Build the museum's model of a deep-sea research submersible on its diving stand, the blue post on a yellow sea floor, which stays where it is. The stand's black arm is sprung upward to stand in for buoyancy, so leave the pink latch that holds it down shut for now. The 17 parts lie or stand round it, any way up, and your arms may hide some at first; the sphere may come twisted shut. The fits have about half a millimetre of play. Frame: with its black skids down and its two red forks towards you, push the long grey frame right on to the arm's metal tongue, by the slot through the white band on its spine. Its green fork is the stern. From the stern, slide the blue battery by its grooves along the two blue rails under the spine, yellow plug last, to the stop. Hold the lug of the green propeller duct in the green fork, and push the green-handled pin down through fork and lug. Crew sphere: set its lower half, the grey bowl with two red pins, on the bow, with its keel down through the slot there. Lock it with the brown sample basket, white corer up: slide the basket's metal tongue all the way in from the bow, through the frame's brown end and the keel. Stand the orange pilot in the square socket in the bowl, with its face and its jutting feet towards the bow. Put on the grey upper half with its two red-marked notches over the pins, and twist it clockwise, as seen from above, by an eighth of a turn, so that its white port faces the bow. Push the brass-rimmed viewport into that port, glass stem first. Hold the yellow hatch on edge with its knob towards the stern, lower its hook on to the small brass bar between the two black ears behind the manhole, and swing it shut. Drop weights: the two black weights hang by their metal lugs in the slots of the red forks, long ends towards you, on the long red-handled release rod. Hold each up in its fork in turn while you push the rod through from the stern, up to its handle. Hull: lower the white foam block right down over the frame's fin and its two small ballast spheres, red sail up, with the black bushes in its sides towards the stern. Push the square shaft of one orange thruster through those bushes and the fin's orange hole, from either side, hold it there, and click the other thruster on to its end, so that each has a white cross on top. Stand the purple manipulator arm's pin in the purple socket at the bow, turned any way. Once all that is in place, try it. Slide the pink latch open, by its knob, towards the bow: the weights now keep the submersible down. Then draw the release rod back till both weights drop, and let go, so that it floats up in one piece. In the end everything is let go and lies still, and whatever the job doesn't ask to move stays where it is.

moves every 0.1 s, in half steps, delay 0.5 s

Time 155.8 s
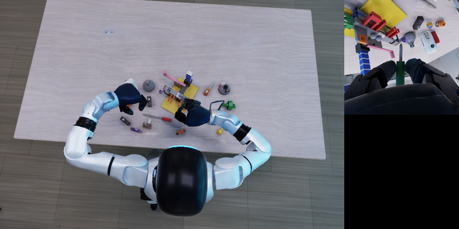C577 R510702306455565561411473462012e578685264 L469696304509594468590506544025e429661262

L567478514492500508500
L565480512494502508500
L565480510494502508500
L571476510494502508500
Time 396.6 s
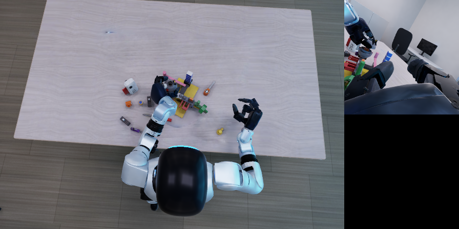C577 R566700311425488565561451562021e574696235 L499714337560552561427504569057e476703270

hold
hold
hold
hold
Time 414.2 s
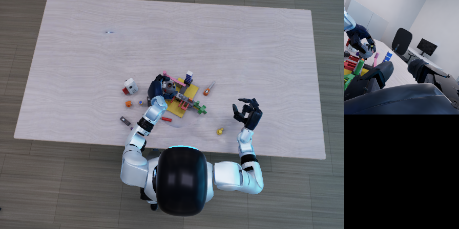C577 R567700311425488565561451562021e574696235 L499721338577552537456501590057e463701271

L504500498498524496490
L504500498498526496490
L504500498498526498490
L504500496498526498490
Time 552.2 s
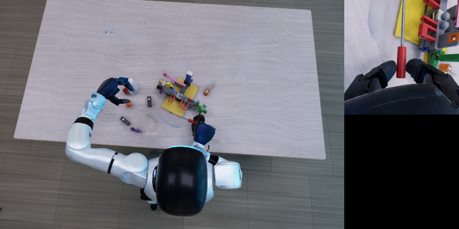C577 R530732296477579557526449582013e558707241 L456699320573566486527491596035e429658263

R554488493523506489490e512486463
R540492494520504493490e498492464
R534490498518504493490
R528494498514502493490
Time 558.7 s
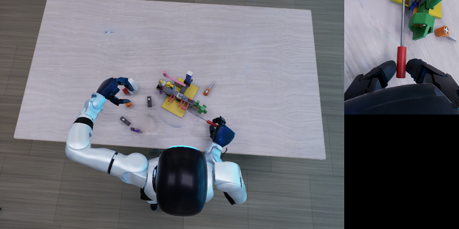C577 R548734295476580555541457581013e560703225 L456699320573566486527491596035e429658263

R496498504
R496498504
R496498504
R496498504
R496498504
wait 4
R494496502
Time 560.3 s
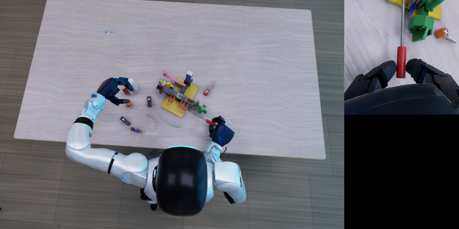C577 R547734295476580555541457581013e560703225 L456699320573566486527491596035e429658263

hold
hold
hold
hold
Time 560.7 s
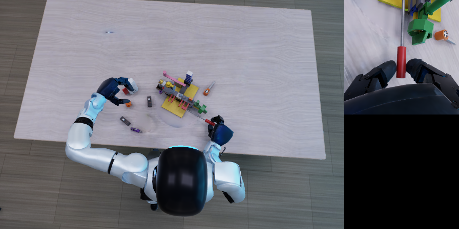C577 R546734296476580554541457581013e559704226 L456699320573566486527491596035e429658263

hold
hold
R498502502
R498502502502500502490
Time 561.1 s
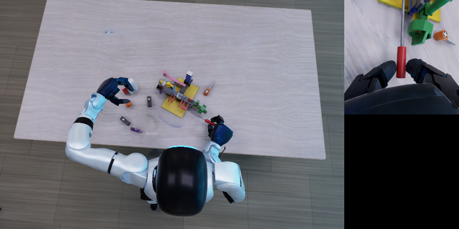C577 R546733296476580555541457581013e559704226 L456699320573566486527491596035e429658263

R498504502
R498502500
R498504500
hold
R498502502
hold
R496502502
R496502500
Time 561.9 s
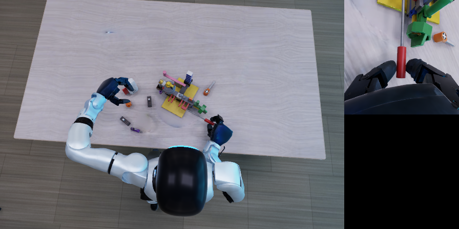C577 R546733296475579555541457580013e558704226 L456699320573566486527491596035e429658263

R496502500
R496500502
R496500502
R494500502
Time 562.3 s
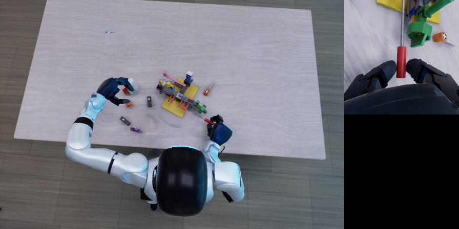C577 R546733297476580555541457580013e558704227 L456699320573566486527491596035e429658263

R492500504498500498490
R490500505
R490502505
R492502502
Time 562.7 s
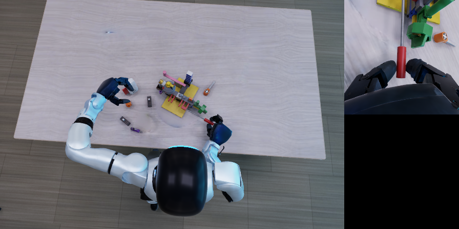C577 R545734297475580555541457580013e558705227 L456699320573566486527491596035e429658263

R492502504
R492502504
R490502505
R490502503
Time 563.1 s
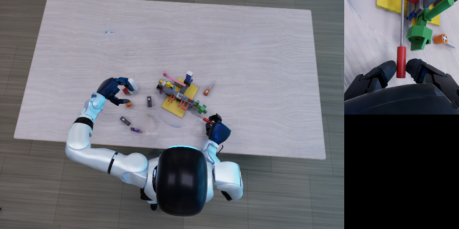C577 R544733297476580555541457580013e557705228 L456699320573566486527491596035e429658263

R492504502
R492504504
R494502502
hold
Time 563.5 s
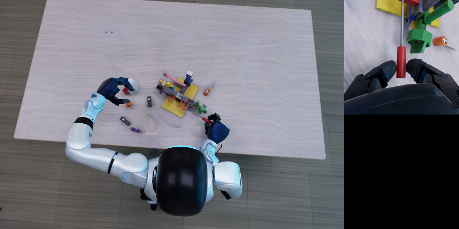C577 R543733298476580555541457581013e556706229 L456699320573566486527491596035e429658263

hold
hold
R500502500500500500517
R500502500500500500517
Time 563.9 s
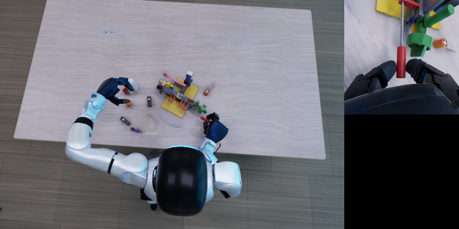C577 R541733299476580555541457581013e555706230 L456699320573566486527491596035e429658263

R500502500500500500514
R498502500500500500509
R498502500500500500507
R500500500500500500506
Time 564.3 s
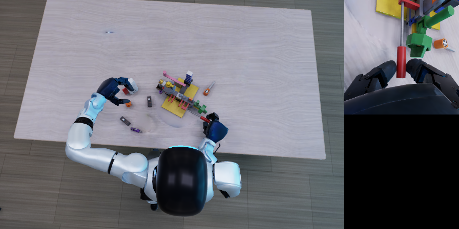C577 R541733299476580555541457581013e555706230 L456699320573566486527491596035e429658263

R500500500500500500506
R500500500500500500505
R503486490500500500505 L500484492505502514500
R509470481500500500505 L499466484512504527500
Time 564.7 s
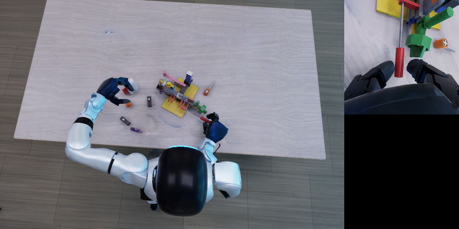C577 R541734299476580555541457581019e555706230 L456699320573566486527491596035e429657263

R518446493500500500505 L501464478516504537500
R525432509498500500505 L505474476514506537500
R521442515498500500505 L505486482510504527500
R521446521 L503490486509504525500
R524446531 L501494486511504525500
R528440538498502500500 L499492484512504527500
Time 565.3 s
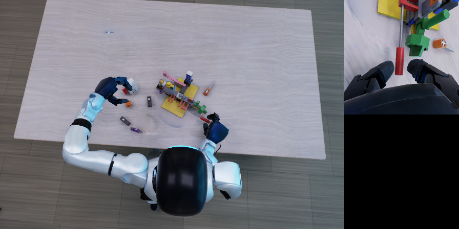C577 R542729297476580555541457581020e557706230 L456694318565575490528488595035e429654259

R534442536e526486567 L501496484512506529500
R536442536496504502500e515488553 L503500486514506529500
R540442536498506502500 L501502486514506529500
R550438537502508498500 L499506486514504529500
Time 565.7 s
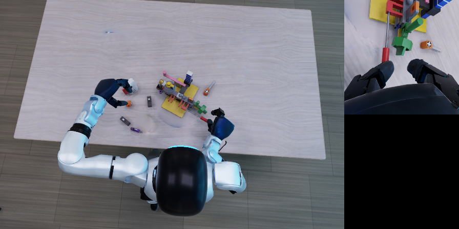C577 R545718303475580555540457581020e562705237 L456691315552585494532487594036e428650254

R558438537502506498500 L499510486514504529500
R560442535502506498500 L499512486514504529500
R567470510502504498500 L499518482514506533500
R571498486502500496500e505512420 L497522480516506535500
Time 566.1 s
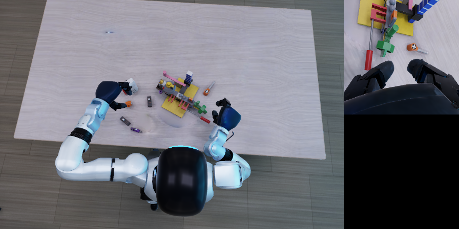C577 R549708309472580553541460582020e566702249 L456691312537593499537486592036e428648250

R559504481506500496500e495516418 L497518484512504529500
R534484498512498495500 L497524484512504531500
R514480507510500495500 L497530482514504535500
R506488504 L497538476518506541500
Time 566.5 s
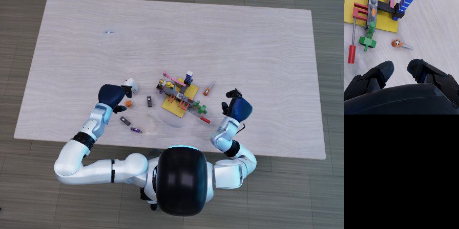C577 R559700314475581553542460581020e570699251 L456692309521597506541485590036e429647247

R506494502 L503538476520508541500
R506492502 L501540476521508543500
R506492502 L499540478521506543500
R506492502 L497544478522506543500
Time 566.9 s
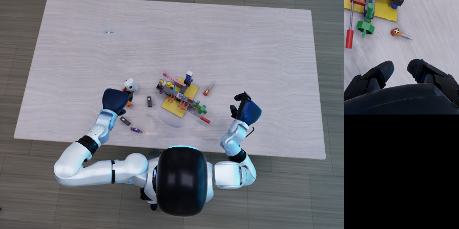C577 R565701312476581554541458581020e570701243 L456696307503599514545486588036e429647247

R506492502e492506498 L495544480524506541500
R506492502e490506499 L497550480526506541500
R510492501 L491554480528504540500
R512496501 L495564476524506539500e518614503
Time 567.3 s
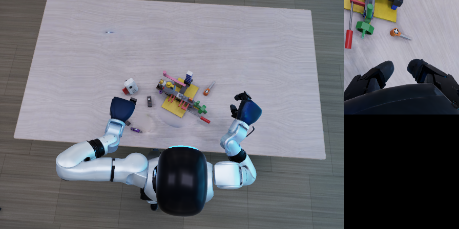C577 R565701312476581554541458581020e570701243 L456705302480595523552491585036e428652253

R510496501 L493564480526506537500
R508496502 L504540494522510527500
R508496502 L500536496519508525500
R508496502 L501540490513506521500
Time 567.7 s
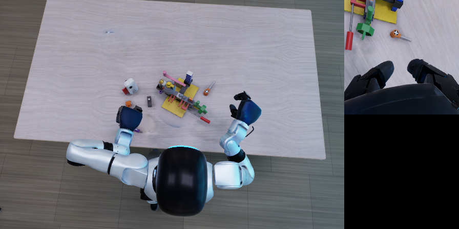C577 R565701312475580554541458581020e569701243 L456717298459585533557495582036e429668261

R508496502 L505548486511508519500e518554459
R508496502 L501538490509506518500e514540457
R508496502 L502532492507506514500
R506496502e492506498 L506524498506506508500
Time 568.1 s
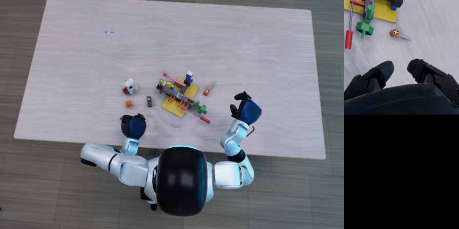C577 R565701312475580554541458581020e569702242 L455727295444571543559497581036e433684259

R506496500e490506499 L504522492502506506500
R506496500 L501524488
R508496500 L501524486498502502500e506514470
R506498500 L503524484e506516466
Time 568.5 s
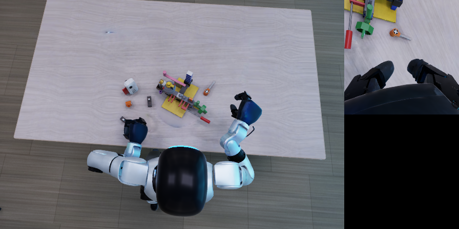C577 R565701312476580554541458581020e569702242 L454735294437562547560499580036e435691254

R506498500 L503520490498502502500
R504498500 L508512498
R504498500 L508512492
R504500500 L507508488
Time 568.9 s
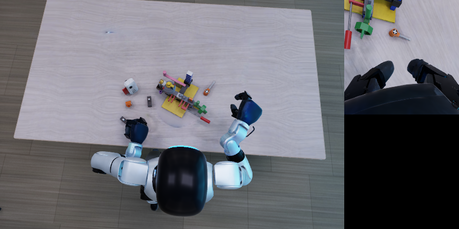C577 R565701312476580555541457581020e568702242 L454738294436559550561499579036e437694252

L509506487
L509506487
L509506487
L509506487
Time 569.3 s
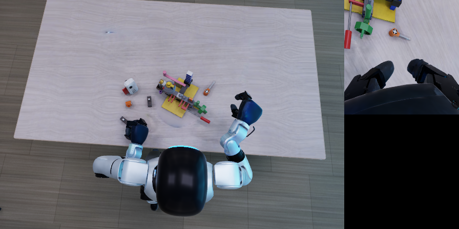C577 R565701312476580555541457581020e568702242 L454740294435557550561500580036e438695249

L509506487
L509506487
L509506487
L509506487
L509506487
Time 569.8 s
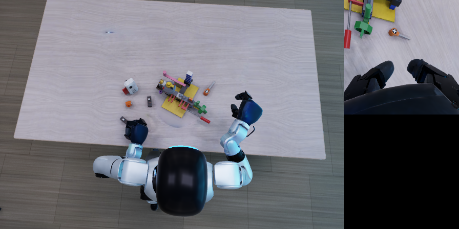C577 R566701312476580555541457580020e568702242 L453740294435557550561500580036e438696249

L509506487
L509504489
L508502494
L506502496
L504502496
L504500498
L502500498
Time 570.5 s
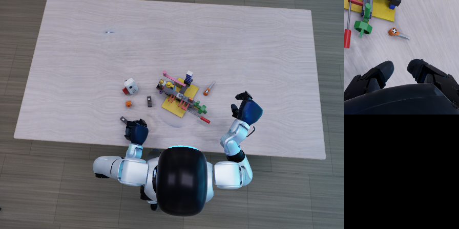C577 R566701312476580555541457580020e568702242 L454741293435558549561501579036e438696249

hold
L496506502500504502500
L490510507
L484514507
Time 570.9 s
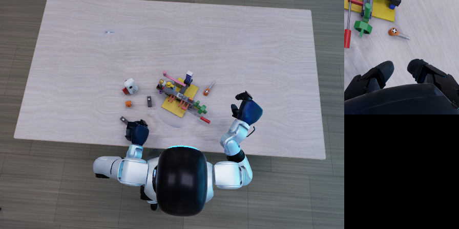C577 R566701312476580555541457580020e568702242 L454741292436559549561500579036e438696249

L486512509
L486512509
L488510509e503504482
L488510509e503504480
L489506511
L493502512
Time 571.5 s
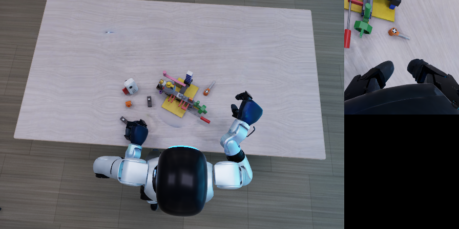C577 R566701312476580555541457580020e568702242 L453742293437558551563501578036e438696248

L494502502
hold
hold
hold
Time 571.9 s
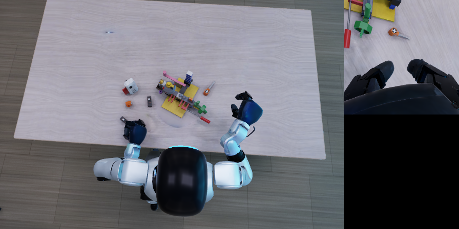C577 R566701312476580555541457580020e568702242 L451744295437558551563501578036e439696246

L498502498
L498502500
L498502500500500500463
L498502500500500500463
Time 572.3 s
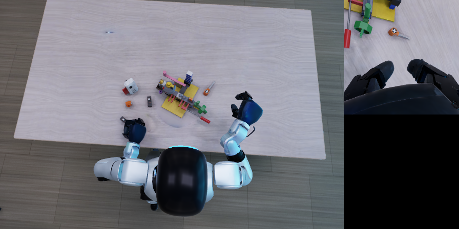C577 R566701312476580555541457580020e568702242 L451744295437558551563501578036e439696246

L498504498500500500474
L500504498500500498486
L500504498498500498486
L502504500498500500486
L502504498
L500504498
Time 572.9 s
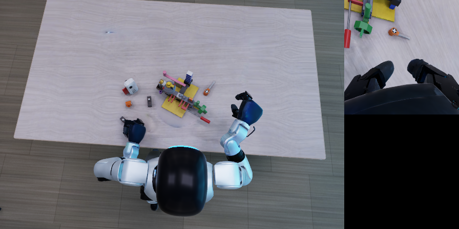C577 R566701312476580555541457580020e568702242 L450744295436558552563500578017e439696246

L500504498
L500504498
L500504498
L500506498
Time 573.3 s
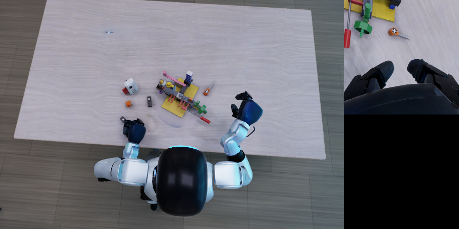C577 R566701312476580555541457580020e568702242 L450744295437558552563499578017e439696246

L500504498
L500504498
L500488498
L500472498
L512448501496504496490
L524432507495504490490
L537434508487508481490
L552442505478514473490
L558448507472514470490
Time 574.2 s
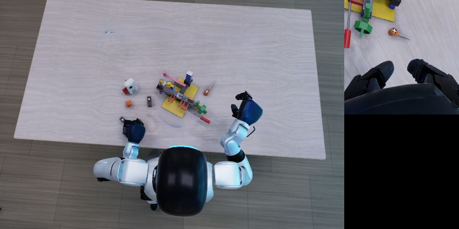C577 R566701312476580555541457580020e568702242 L449743295435558550562502578017e437694247

L558452505470512470490
L560454505470514470490
L556452505470514470490
L558450507470514468490
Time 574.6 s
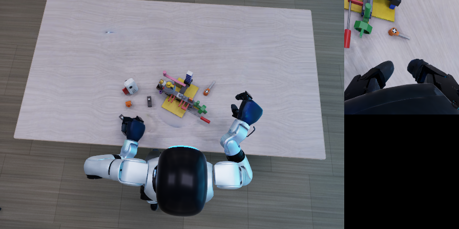C577 R566701312476580555541457580020e568702242 L453731296442566549565501576017e432686250

L558448507470514468490
L560448507470514468490
L558448507470514470490
L558448507470514470490
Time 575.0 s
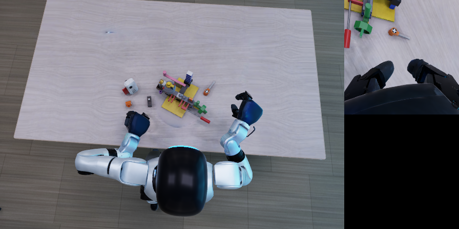C577 R566701312476580555541457580020e568702242 L462723298458582539571503570017e428676254

L556448507472514470490
L558448507472514470490
L556446507472514470500
L551446509472512472500
